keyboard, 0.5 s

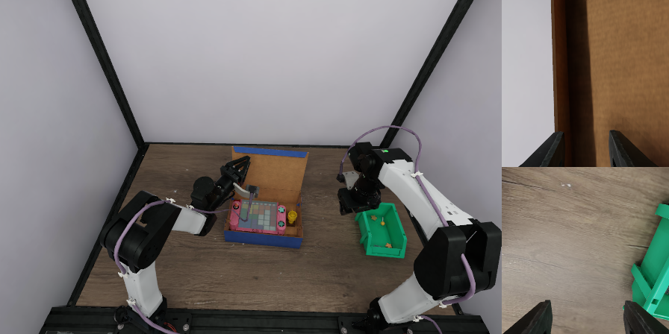R 317 649 419, -1 100 7, 98 0 19, 42. L -6 571 552, 61 -20 76, -1 96 27, 26. Camera 804, 1 73 68, 100 -1 0

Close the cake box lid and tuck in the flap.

R> x1 L> w1
